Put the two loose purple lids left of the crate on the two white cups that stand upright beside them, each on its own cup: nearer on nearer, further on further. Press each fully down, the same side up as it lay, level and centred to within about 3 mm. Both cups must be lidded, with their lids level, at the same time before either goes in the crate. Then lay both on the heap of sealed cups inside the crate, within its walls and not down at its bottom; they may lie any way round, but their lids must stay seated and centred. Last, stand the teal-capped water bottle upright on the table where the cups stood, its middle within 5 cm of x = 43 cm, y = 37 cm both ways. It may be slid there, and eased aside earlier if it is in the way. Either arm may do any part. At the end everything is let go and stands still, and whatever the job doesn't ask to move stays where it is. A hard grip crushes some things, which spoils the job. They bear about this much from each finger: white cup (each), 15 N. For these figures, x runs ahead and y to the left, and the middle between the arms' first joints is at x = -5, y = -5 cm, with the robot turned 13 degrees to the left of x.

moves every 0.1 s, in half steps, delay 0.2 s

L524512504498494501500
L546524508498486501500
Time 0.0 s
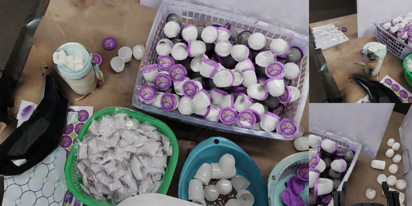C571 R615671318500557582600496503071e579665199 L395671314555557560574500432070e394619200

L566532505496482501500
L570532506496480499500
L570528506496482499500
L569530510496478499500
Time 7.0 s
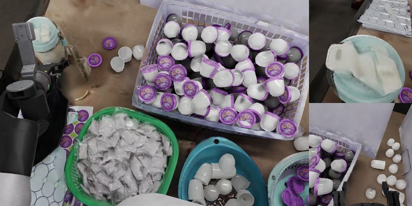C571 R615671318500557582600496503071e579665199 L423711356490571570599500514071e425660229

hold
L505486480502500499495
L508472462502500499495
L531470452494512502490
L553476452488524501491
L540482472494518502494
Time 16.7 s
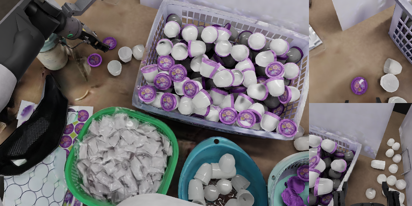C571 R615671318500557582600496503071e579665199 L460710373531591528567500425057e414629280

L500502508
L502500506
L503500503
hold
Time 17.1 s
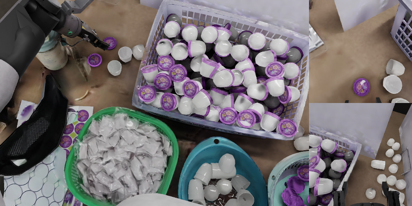C571 R615671318500557582600496503071e579665199 L460711375532591528566500425057e416629282

hold
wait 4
L508520506
L516538512
L517540510
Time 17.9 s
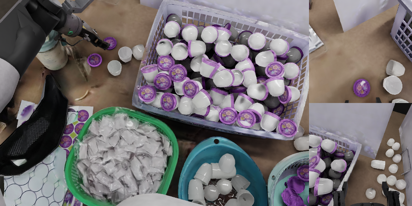C571 R615671318500557582600496503071e579665199 L461712376532591528566500425057e417629282

L513532509
L509526510
L508524508
L508518506500502500500
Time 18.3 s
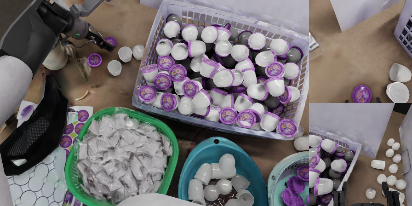C571 R615671318500557582600496503071e579665199 L464719378532591528566500425057e423631285

L505514503
L503510503
L503508503
L503508503
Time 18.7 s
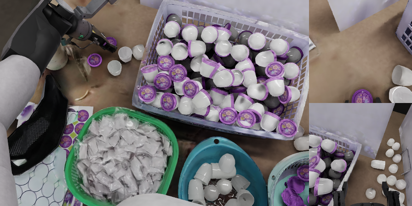C571 R615671318500557582600496503071e579665199 L465722379532591527565500424057e427632286

L503510503
L503512503
L502508501
L502502499500500500495
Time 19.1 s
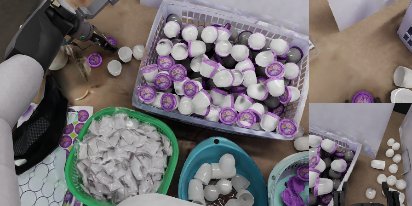C571 R615671318500557582600496503071e579665199 L465724380532591527565500424057e428632287

L500502500500500500495
L499502498500500500490
L499502498500500500490
L499502498500500500490
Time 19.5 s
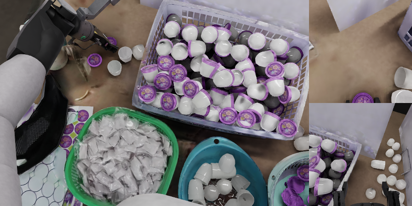C571 R615671318500557582600496503071e579665199 L466724380532591528565500424051e429633287

L499502498500500500490
L499502498500500500490
L499502498500498500495
L499502498500498500495
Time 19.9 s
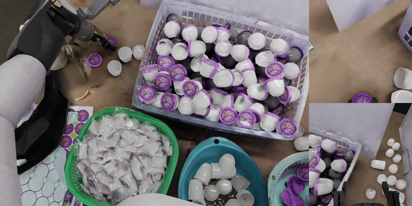C571 R615671318500557582600496503071e579665199 L466724380532590528565500424044e429633287

L499478498500500500495
L499456496500500500505
L507428481
L515412465
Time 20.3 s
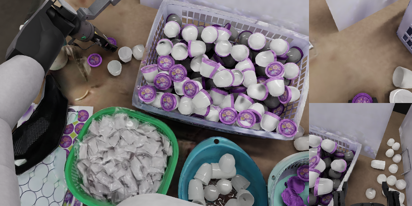C571 R615671318500557582600496503071e579665199 L466721379532591527565500424043e425632285

L530420442
L541434431
L535460445
L519478472
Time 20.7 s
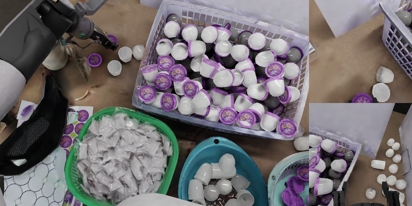C571 R615671318500557582600496503071e579665199 L471706368532591528566500425044e415630280

L507488488
L506488490
L506488492
L504490493
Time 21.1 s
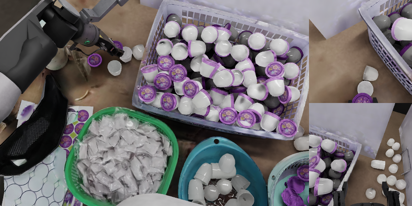C571 R615671318500557582600496503071e579665199 L474703364532591528565500424044e411631277

L505490495
L504490493
L503492495
L500494500
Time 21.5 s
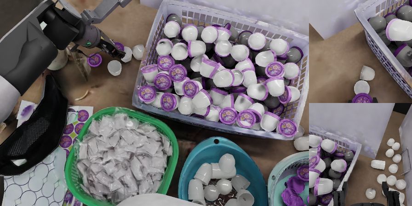C571 R615671318500557582600496503071e579665199 L475702362532591528565500424044e411631276

L499496502
L499496502
L499496502
L499496502
L499496502
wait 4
L511518509
L520534519
L518530514
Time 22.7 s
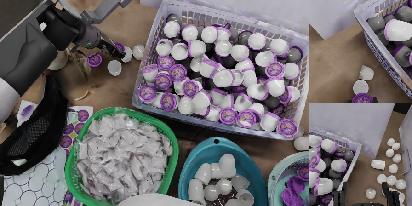C571 R615671318500557582600496503071e579665199 L475702362532590528565500424044e411631276

L515528510
L514528513
L517530510
L513522509
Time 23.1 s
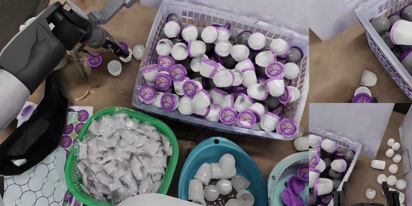C571 R615671318500557582600496503071e579665199 L478708365532590528566500425044e415633278

L507520504
L504518501
L504518499
L502516499
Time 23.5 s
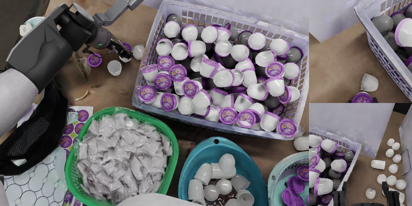C571 R615671318500557582600496503071e579665199 L479711367532590528566500425044e418634279

L501516498
L501516498
L501516498e504496505
L499514498e502494506
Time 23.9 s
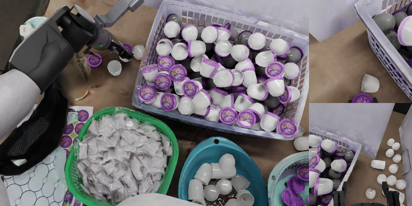C571 R615671318500557582600496503071e579665199 L480713367532590528566500424044e419635279

L498508499
L496502501500500500515
L498502501498500501515
L498502501498500501511
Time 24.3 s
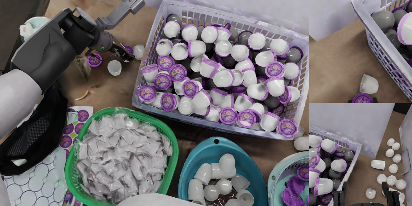C571 R615671318500557582600496503071e579665199 L480715366533590528565500424045e419635280

hold
hold
hold
L492480492
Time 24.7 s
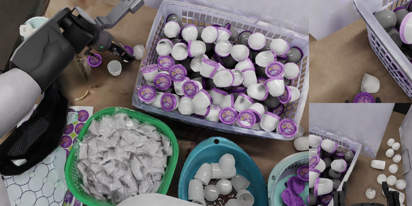C571 R615671318500557582600496503071e579665199 L480715367532591528565500424057e418634280

L484458486
L456458489498504507500
L435474491493508512500
L434482495491506513500
L435488499492506515500
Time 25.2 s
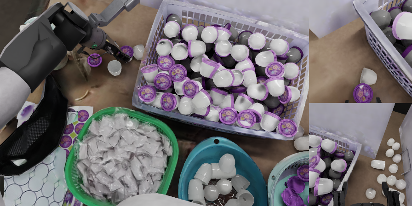C571 R615671318500557582600496503071e579665199 L473709363530593523563499422057e414630280

L437496498490508515500
L442498499492508515500
L453496502495506512500
L474496503498502507500
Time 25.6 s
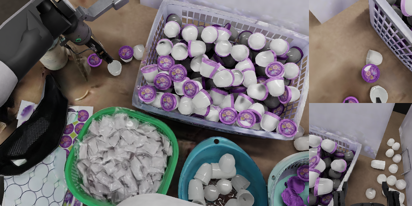C571 R615671318500557582600496503071e579665199 L462708362522596515558500419057e412624282

L478500504497502505500
L478504502497502505500
L476504502497502505500
L484504500
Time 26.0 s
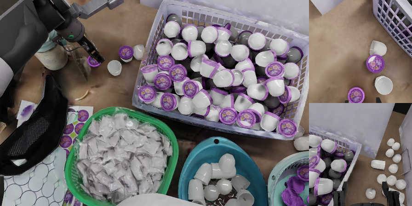C571 R615671318500557582600496503071e579665199 L456708362518598512557500418057e412621283

L486502502499502502500
L486502502499502502500
L486502502499502504500
L488502501
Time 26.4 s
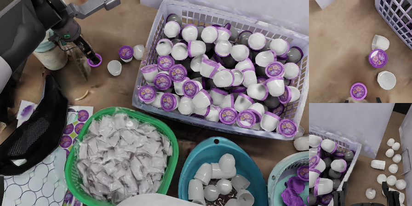C571 R615671318500557582600496503071e579665199 L454709362516598510556500417057e412621283

L490502501499500502500
L492500502
hold
hold
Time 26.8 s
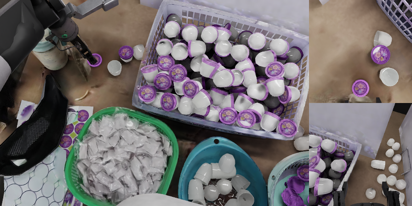C571 R615671318500557582600496503071e579665199 L452710362515598510555500417057e412620284

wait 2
L505524503
L507542504
L507548502
L504540501
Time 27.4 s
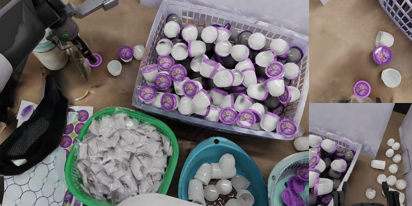C571 R615671318500557582600496503071e579665199 L452712363515598510555500417057e413621284

L502534501
L502528499
L502522499
L502518499
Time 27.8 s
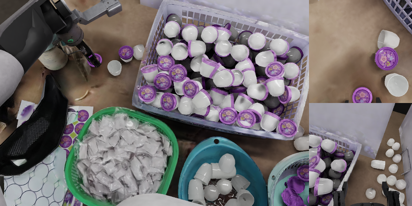C571 R615671318500557582600496503071e579665199 L454719364515598510555500417057e418624286

L500512500
L499512498
L499512498
L499514498
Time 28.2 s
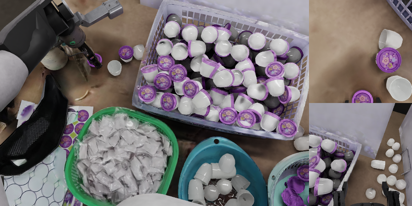C571 R615671318500557582600496503071e579665199 L454722364515598510555500417057e419626286

L500514500
L500512500
L499508498498502501495
L499504498500502500495
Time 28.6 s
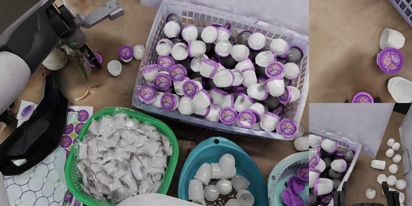C571 R615671318500557582600496503071e579665199 L454724364515598510555500417057e420626286

L500500500500500500490
L500500500500500500490
L500500500500500500490
L499500498500500500490
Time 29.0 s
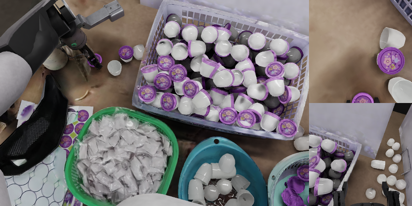C571 R615671318500557582600496503071e579665199 L454724364515598509555500416046e421627286

L500500500500500500490
L500500500500500500490
L500500500500500500495
L500500500500500500495
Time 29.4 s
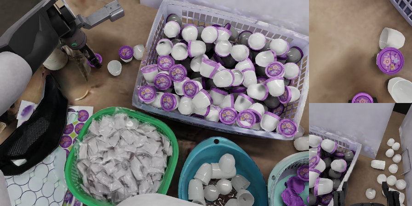C571 R615671318500557582600496503071e579665199 L454724364515598509554500416043e421627286

L500478500500500500495
L501456498500500500505
L518428489500506500500
L533414478502510499500
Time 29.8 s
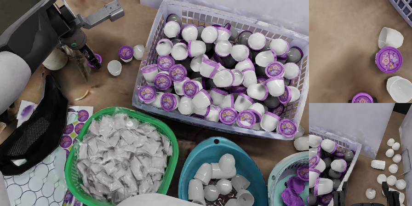C571 R615671318500557582600496503071e579665199 L454722363514599509555500416043e419626286

L553418467502516499500
L563430456502518499500
L558446461502514499500
L545458469502510499500
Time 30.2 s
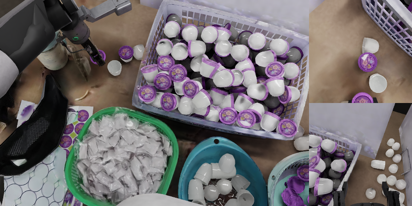C571 R615671318500557582600496503071e579665199 L461707358515599508549499413043e413620285

L523476485
L510488497
L499496502
hold
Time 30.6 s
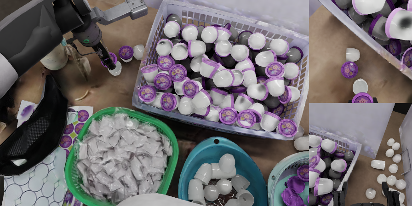C571 R615671318500557582600496503071e579665199 L469701352516598507543500410043e411618284

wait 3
L505522503
L510542506
L510538499
L508534498
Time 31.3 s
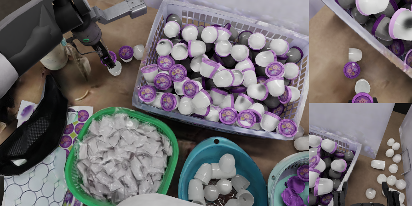C571 R615671318500557582600496503071e579665199 L469703354515598509544501410043e412619284

L507534502
L508536500
L506528498
L504524499
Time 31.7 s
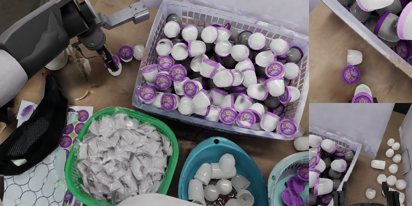C571 R615671318500557582600496503071e579665199 L471709354516598508544501410043e415622285

L501520498
L501518498
L501514498
L501514498
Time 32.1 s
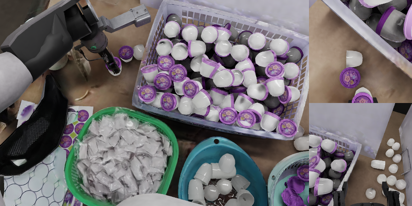C571 R615671318500557582600496503071e579665199 L471712354516598508544501410043e416624285

L501516498
L501518498
L501512498
L499508496
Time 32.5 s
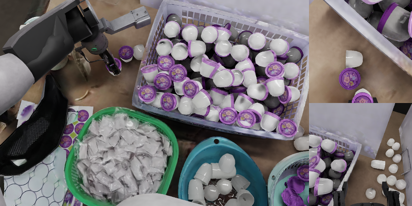C571 R615671318500557582600496503071e579665199 L471714355516598508544501410043e417624285

L501504498498500501515
L501504498498500501515
L501504498500500500511
hold
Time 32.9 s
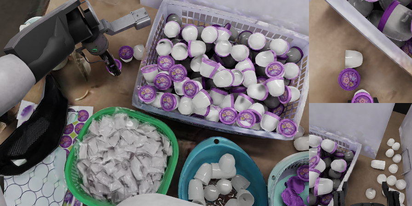C571 R615671318500557582600496503071e579665199 L471715354516598508544500410055e417625285

Le499492504
Le500490506
L497498503
hold
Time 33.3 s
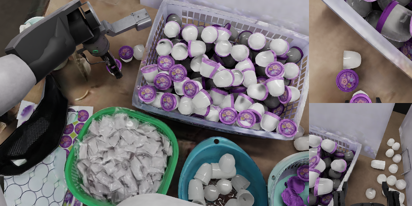C571 R615671318500557582600496503071e579665199 L472716354516599507544500410057e417624285

hold
hold
hold
hold
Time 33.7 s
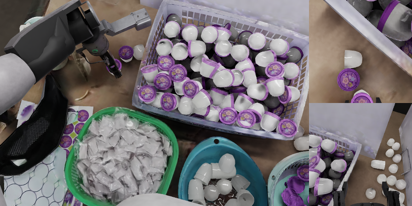C571 R615671318500557582600496503071e579665199 L471715354515598508544500410057e417624286

hold
L498478499
L493454498
L500448508504488493500
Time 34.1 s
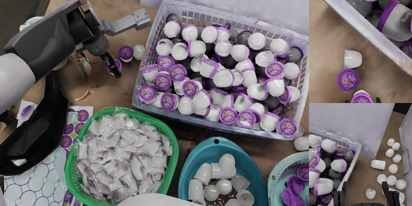C571 R615671318500557582600496503071e579665199 L471714354515599508543500410057e416623285

L509456518509476487500
L513472517510470485500
L514482513512470482500
L513486511510470483500
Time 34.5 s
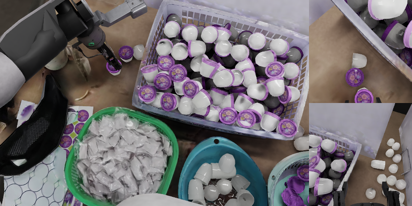C571 R615671318500557582600496503071e579665199 L472705357521596516556502417057e413624282

L511486511510470483500
L513490509507478488500
L513498501504488493500e499510490
L511502501502490493500e499502498
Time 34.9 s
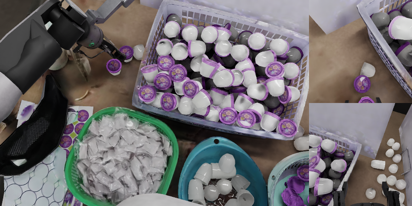C571 R615671318500557582600496503071e579665199 L474701361526592528570502428057e411630277

L505500505503492495500
L503500503
L504502499
L503502497
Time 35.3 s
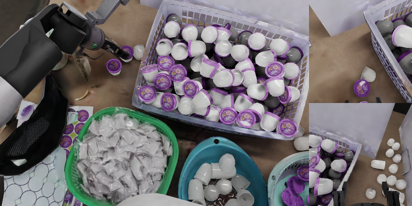C571 R615671318500557582600496503071e579665199 L475701362528591532575500434057e411632275

L503502497
hold
hold
hold
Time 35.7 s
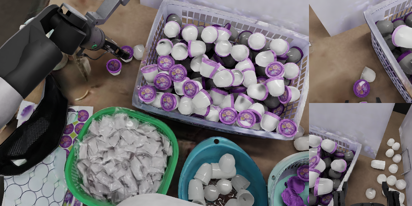C571 R615671318500557582600496503071e579665199 L476701362528591532575500434057e411632275

hold
L506522509
L512540513
L509544510
L507534511
L505528511
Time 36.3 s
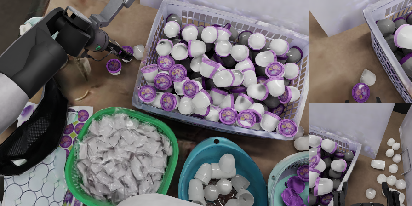C571 R615671318500557582600496503071e579665199 L478706363529590532575500433057e413633276

L505524509
L504520507e510492514
L502514508e508490514
L496508507
